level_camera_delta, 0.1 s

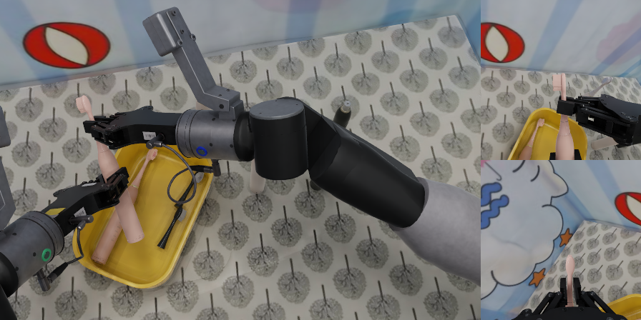R -189 607 297, -90 37 22, 42 62 66, 8. L -173 651 239, 33 64 69, 90 -43 -4, 24. Camera 837, 0 93 38, 100 0 0

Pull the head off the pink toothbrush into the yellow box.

R499498503500500500492 L501502497500500500476
